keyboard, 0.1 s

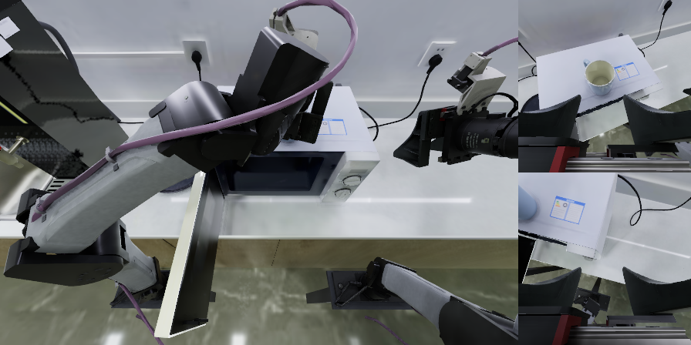R 340 327 285, -21 63 75, 97 2 25, 86. L 58 272 327, 34 35 87, 94 -2 -35, 87. Camera 668, 0 83 56, 100 0 0

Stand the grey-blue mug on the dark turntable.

-
